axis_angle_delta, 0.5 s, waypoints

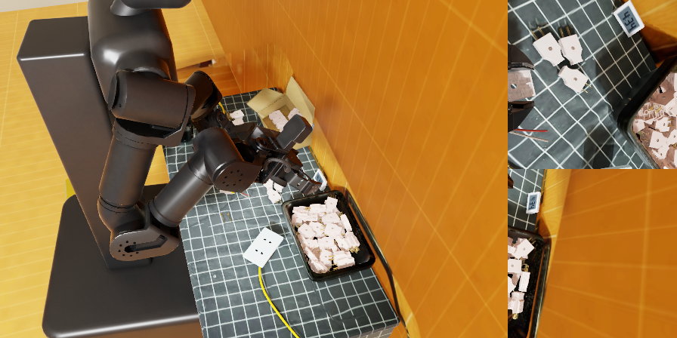R 355 -218 261, 78 15 -60, 17 -99 -3, 105. L 245 -21 67, 43 -38 -82, -66 -75 0, 33. Camera 1 -921 1094, 19 66 -73, 96 -28 0

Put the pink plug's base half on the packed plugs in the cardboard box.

left position: 4.6 5.3 6.7; rotation: -0.12 -0.23 0.97 15.8; gripper: 2.1
